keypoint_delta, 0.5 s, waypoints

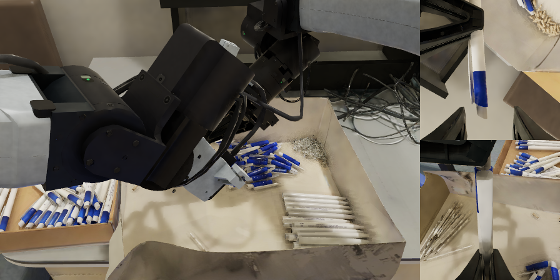R -15 345 395, -74 55 -38, -39 11 91, 8. L -67 292 368, -10 48 87, -71 58 -40, 39. Camera 492, -2 67 74, 100 3 0

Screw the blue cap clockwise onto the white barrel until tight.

R500505502496500507502499492 L505504503488492503491484507
